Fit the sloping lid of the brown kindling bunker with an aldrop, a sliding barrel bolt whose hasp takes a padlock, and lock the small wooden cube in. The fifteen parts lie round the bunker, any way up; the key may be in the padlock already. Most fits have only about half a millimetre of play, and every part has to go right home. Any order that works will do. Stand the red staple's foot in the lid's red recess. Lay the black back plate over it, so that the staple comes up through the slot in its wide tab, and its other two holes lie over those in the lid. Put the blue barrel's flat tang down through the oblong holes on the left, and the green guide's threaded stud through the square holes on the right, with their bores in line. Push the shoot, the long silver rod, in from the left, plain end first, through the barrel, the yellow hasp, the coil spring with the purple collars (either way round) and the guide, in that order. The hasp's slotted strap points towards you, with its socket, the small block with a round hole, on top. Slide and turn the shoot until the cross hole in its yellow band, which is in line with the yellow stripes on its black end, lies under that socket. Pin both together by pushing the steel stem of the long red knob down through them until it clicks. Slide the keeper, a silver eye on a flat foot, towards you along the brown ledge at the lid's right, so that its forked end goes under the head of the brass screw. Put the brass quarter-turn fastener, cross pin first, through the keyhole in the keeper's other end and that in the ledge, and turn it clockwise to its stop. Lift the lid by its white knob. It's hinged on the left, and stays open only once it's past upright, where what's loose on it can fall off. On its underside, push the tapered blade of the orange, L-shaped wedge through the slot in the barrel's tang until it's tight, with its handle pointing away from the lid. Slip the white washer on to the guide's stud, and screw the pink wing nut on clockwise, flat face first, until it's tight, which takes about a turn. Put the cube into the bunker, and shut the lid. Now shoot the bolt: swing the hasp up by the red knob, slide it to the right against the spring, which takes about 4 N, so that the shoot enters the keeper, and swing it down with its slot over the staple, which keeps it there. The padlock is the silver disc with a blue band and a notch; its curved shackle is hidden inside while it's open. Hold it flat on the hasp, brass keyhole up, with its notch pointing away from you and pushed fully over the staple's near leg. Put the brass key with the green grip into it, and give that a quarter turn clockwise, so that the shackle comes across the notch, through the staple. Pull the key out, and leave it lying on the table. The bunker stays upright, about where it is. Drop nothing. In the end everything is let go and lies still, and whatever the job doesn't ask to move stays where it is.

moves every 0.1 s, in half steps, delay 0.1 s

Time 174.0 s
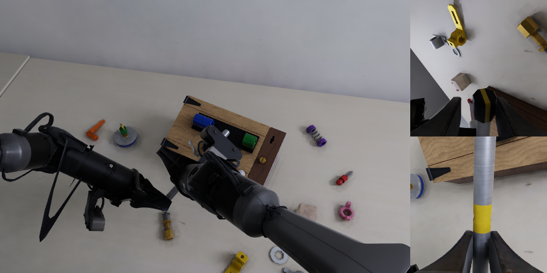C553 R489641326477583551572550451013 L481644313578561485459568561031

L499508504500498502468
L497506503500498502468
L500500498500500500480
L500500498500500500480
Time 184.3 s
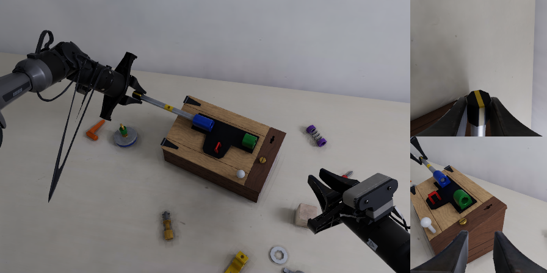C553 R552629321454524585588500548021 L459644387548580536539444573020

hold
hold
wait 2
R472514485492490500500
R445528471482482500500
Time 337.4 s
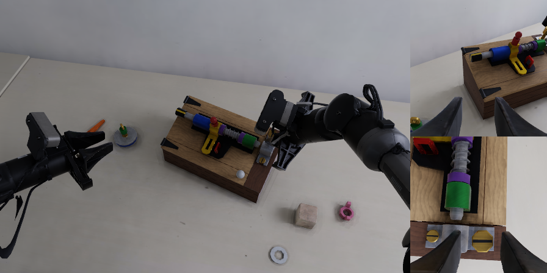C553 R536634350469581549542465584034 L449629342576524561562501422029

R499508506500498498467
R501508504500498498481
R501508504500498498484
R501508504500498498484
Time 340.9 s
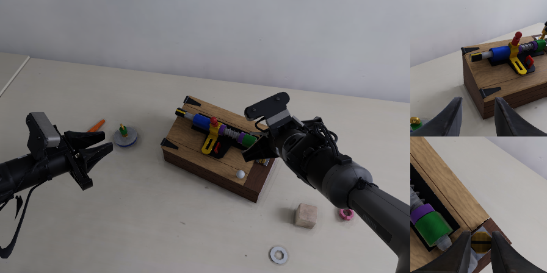C553 R536634351497568574592474528017 L449629342576524561562501422029

R505512497501536516490
R505512497504544518490
R505512497504550520490
R505512497507558521490
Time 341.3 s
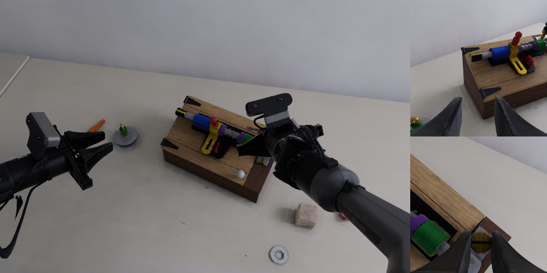C553 R536634351507565575598480508017 L449629342576524561562501422029

R505510497507564523490
R505510497509566525490
R505512497510566527490
R505510497510566527490
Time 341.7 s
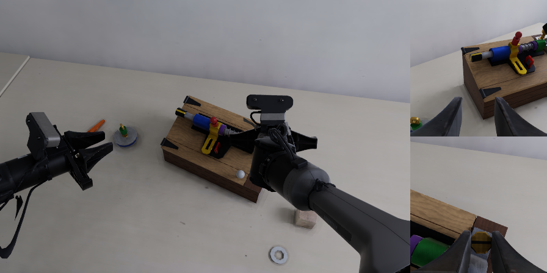C553 R536634351526563573596490475017 L449629342576524561562501422029

R505510497510564527490
R503510497509556525490
R503510497507548523490
R503510497507538521490
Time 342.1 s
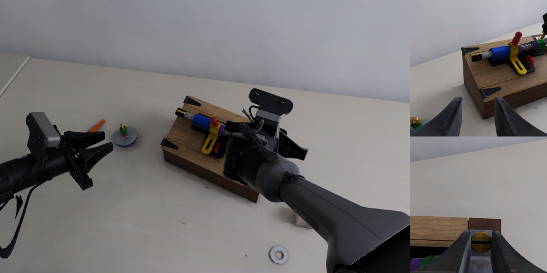C553 R536634351541562567586498449017 L449629342576524561562501422029

R502510498507534521490
R502508498508528519490
R502510498508522517490
R502510498508518517490
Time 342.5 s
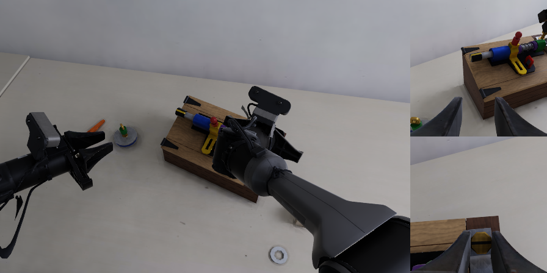C553 R536634351545563564582500442017 L449629342576524561562501422029

R502510498508516517490
R502508498508516517490
R502508498508514517490
R502510498508514517490
R502510498508514517490
R502510498506514517490
R502510498506514517490
R502510498507514515490
R502508500507514515490
R502510498506514517490
R503508497504498509490 L487504523502492508500
R504506499501482504490 L474506549505484513500
R504506499499484504514 L444512590510468527500
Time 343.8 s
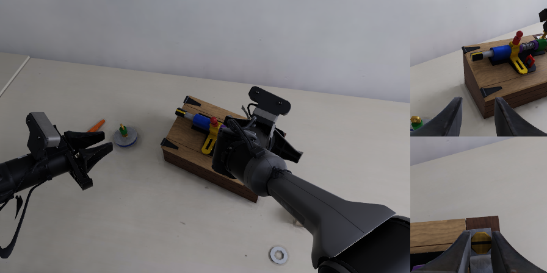C553 R536634350543563565583501445017 L448630344573525563564503424029

R504506499499490504508 L418516622511456534500
R495496485498494502505 L396524637507448541500
R493476469 L384528637501444545500
R492464463 L374534627492442547500
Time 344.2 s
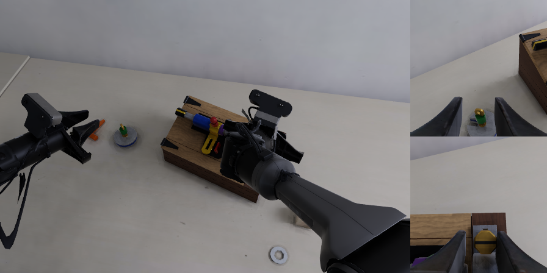C553 R535636350538565566586502450025 L433632364548534581579523444029

R492456463 L368538618483442547500
R490432463504500501500 L372554599466444542500
R492412465506498501500 L378568581451444537500
R536422496508478498500 L421582550435458522500
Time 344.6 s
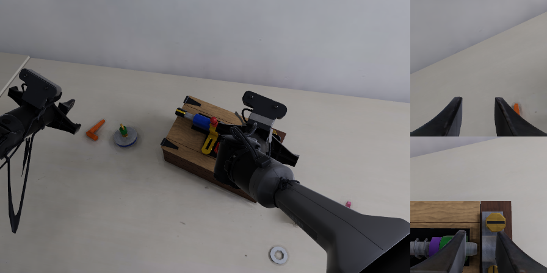C553 R530630346533565568588504453025 L410639382509553584586539467029

R572440532512456497500 L462590524424472508500
R593472535513440495500 L530584498421494486500
R595494523514432491500 L578574483422514472500
R581502489518430490500 L608558479439524464500
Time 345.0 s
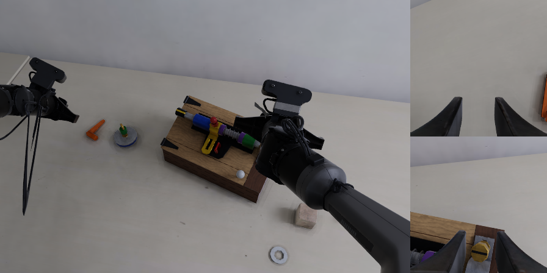C553 R541627351512563577598505481025 L408652385502583556590524462029

R569502469522430489500 L613546482453530463500
R554498439529434492500 L580542491472522475500
R545492423537436492500 L547544500485512487500
R533486407545448499500 L523530503495506495500
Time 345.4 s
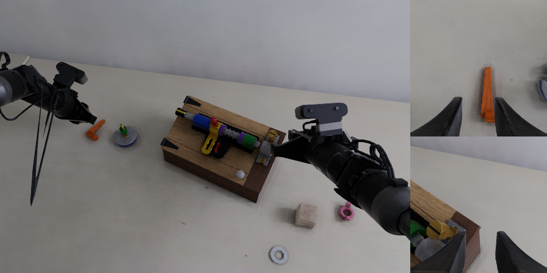C553 R550631344480553582598503522025 L421660383521590538587501450029

R521482395546454503500 L513516503
R508482396542464505500 L509502506
R501482402539472508500 L509500506
R497484421528482508500 L507500505
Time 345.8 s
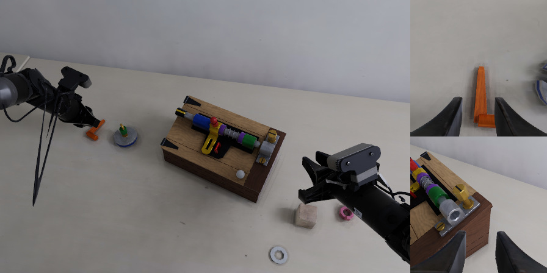C553 R552630328458533585590501544025 L422662382521591537586500450029

R497488439520490508500 L507500505
R498494464511496504500 L507500505
R502500479 L505500505
R504502489 L503500503
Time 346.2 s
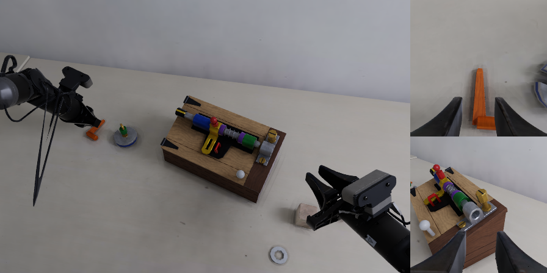C553 R551628322452522585587500549025 L423662383522590537586500449029

R504504491
R504504491
R505504493
R503502495
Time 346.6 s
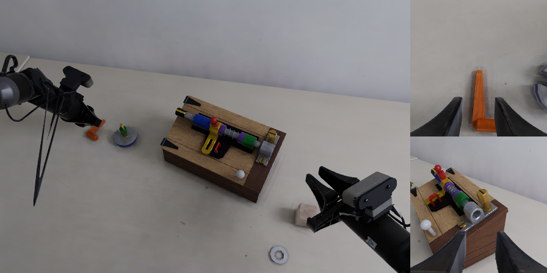C553 R552629321453523585587500549025 L423662383522590537586500449029

R503500495
hold
hold
hold
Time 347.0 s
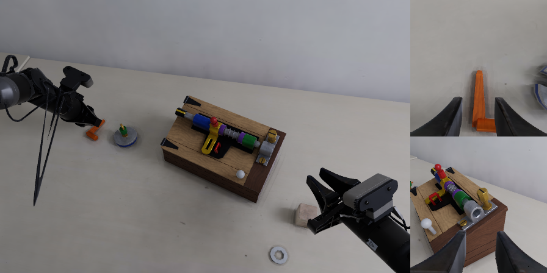C553 R552629321453523585588500548025 L423662383522590537586500449029

hold
hold
hold
L503514505
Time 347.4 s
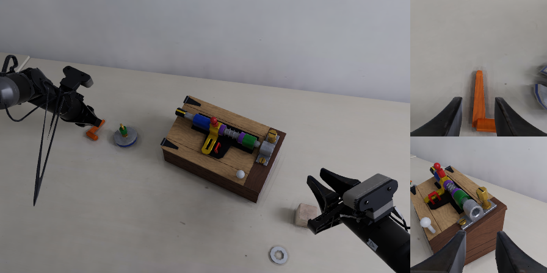C553 R552629321453523585588500548025 L423662383522590537586500449029

L507530513
L510538516
L512538516
L509532514
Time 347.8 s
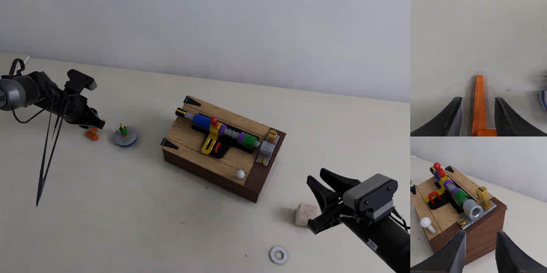C553 R552629321453523585588500548025 L424667385522590537586500449029

L507528515
L504516509
L503508505
L500500502500500498471
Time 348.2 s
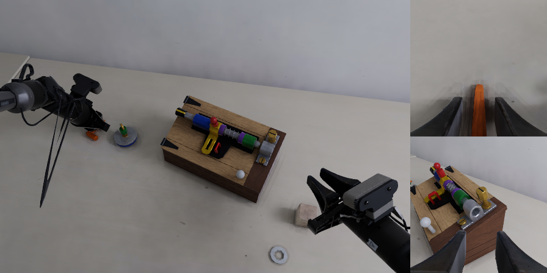C553 R552629321453523585588500548025 L425671387522590537586500449029

L500498502500500498471
L500498500500500500485
L500500498498500500491
L500500498498500500491
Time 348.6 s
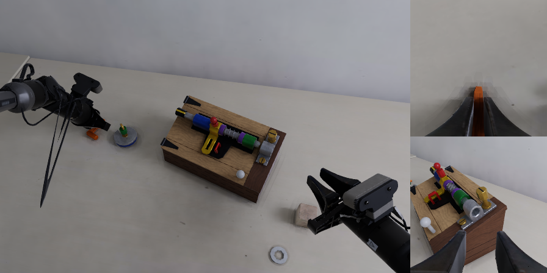C553 R552629321453523585588500548025 L425671387522590537586500449009

L500500498498500500491
hold
L497502497
hold
hold
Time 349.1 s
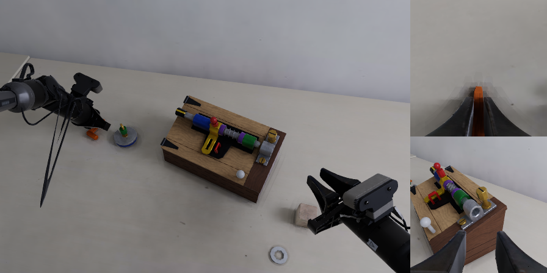C553 R552629321453523585588500548025 L425671387522590537586499449009

hold
hold
R512500526495510497500 L500470500
R523500552491518494500 L500440498
R544492599484538493500 L544410485496484482491
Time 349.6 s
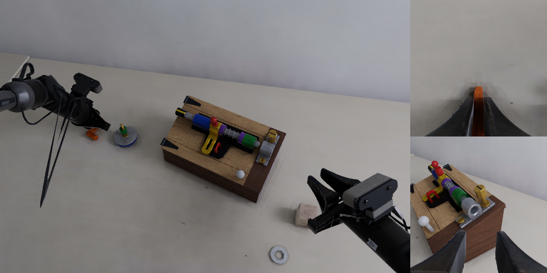C553 R553630323457527586589499545025 L425669386522591535586498449009

R557480633480552494500 L586388473493468467491
R544470638473562506500 L631392452486454452491
R523468628467566519500 L653406432476448444491
R475476595459560535500 L656430407463446440491
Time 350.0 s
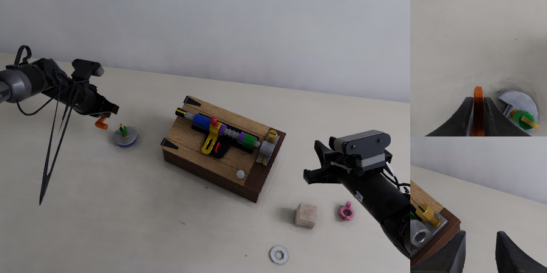C553 R560625344484538591599502517025 L441652381532588536592479469009

R437482569454554545500 L651442394454444440491
R387490528448544552500 L642454380445444442491
R355496500442534555500 L634460371439444446491
R336500468440520554500 L622468361432444451491
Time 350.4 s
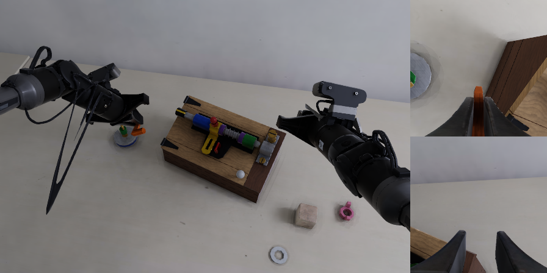C553 R546621352496559581595526486025 L465645364549584525585448508009

R329502447441510551500 L613474357429446456491
R329500428444502543500 L590480368433452465491
R331496418445496538500 L573484380439458472491
R341492409448490534500 L550488410453470479491
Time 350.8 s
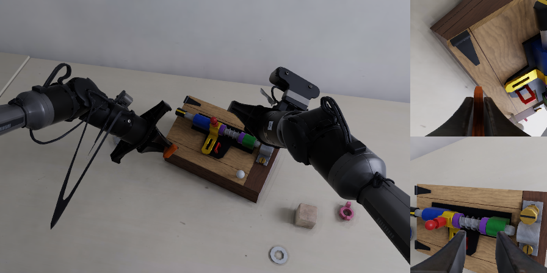C553 R519620342481578560586543471025 L480642343560580511566444550009

R350488401451486531500 L536490431464478485491
R373494413458484523500 L520492459479488490491
R392500425465486518500 L510492478489492494491
R426516461478490511500 L503492487495498497491
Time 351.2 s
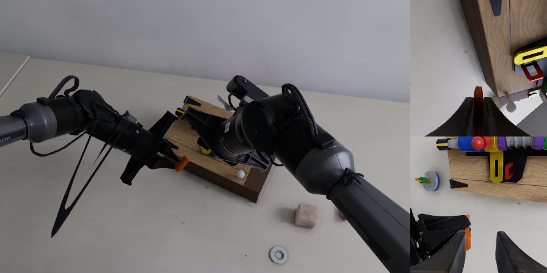C553 R498619328466586538581547466025 L485642336563578505558449564009

R450530488489494506500 L502494489
R470524502495496503500 L504494489
R481514506 L502494491
R485504505 L503494493
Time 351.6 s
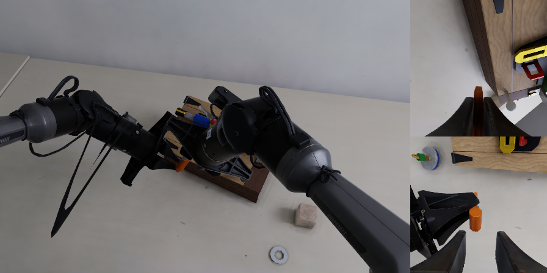C553 R494623326465588532581546464025 L485641335563577505557449564009

R484498503 L501496494
R484498503 L501498496
R487498505
R489496504
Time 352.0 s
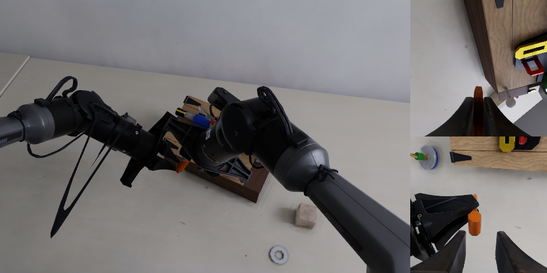C553 R493623326464588532581546464025 L485641335564577504557449564009

R490496502
R494496501
hold
hold
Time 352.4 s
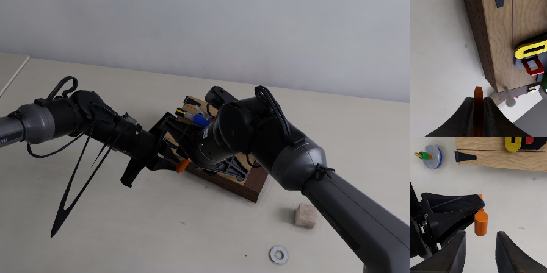C553 R492622326463587532581547465025 L485641334564577504557449564009

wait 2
R496516509502500502500
R492532518
R486540519
R486546513500500500500
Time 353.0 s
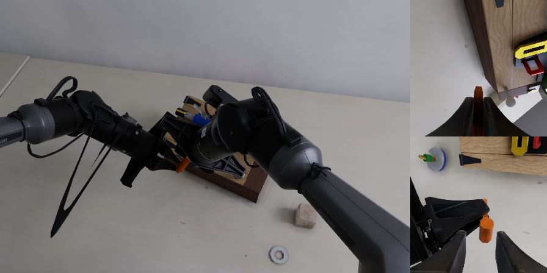C553 R490625329462586534581549466025 L485641334564577504557449564009

R487542507
R487538505
R494528501
R500518498
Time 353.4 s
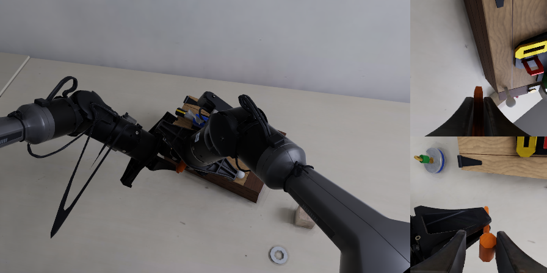C553 R488630331462586535580549467025 L485641334564577504557449564009

R501510496498500500475
R503508495498500498475
R497504497498500500488
R497504497498500500488
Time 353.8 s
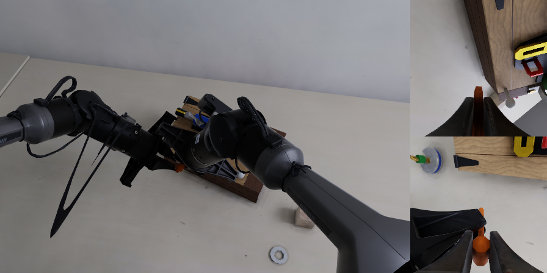C553 R489631331462586534581549466013 L485641335564577504557449565009

R497504497498500500488
R497504497
R497504497
R497502497
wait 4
L502500500500500500514
L502500500500500500508
hold
R505498503 L497500507
R505498503 L495498507
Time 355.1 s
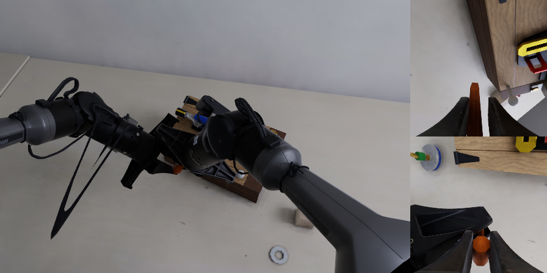C553 R488632330462586533581549466013 L485641334564577503558450564017

R505500503 L495498507
R505500503 L497498507
R504500501 L481482506
R504500501 L465464508
R504500501 L458454503
R504500501 L456452503
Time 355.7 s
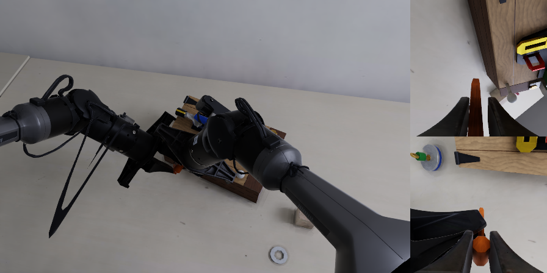C553 R488631330462586533580549466013 L482637333564576503557450565017

R504500501 L470468502
R504500501 L480486502
L488498503
L491500504
